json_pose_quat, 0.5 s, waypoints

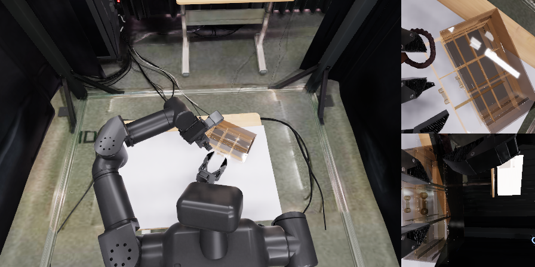R 418 -76 110, 84 -53 -12, -53 -85 -1, 32. L 458 -13 165, 16 -25 -96, -84 -54 0, 7. Camera -22 34 1206, 46 -2 -89, -5 -100 0
{"right": {"position": [0.418, -0.076, 0.110], "rotation": [0.181, 0.717, -0.210, 0.639], "gripper": 0.032}, "left": {"position": [0.458, -0.013, 0.165], "rotation": [0.070, 0.868, -0.473, 0.131], "gripper": 0.007}}

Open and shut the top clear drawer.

{"right": {"position": [0.385, -0.054, 0.107], "rotation": [0.178, 0.723, -0.208, 0.635], "gripper": 0.000}, "left": {"position": [0.422, -0.054, 0.160], "rotation": [0.074, 0.867, -0.475, 0.129], "gripper": 0.000}}
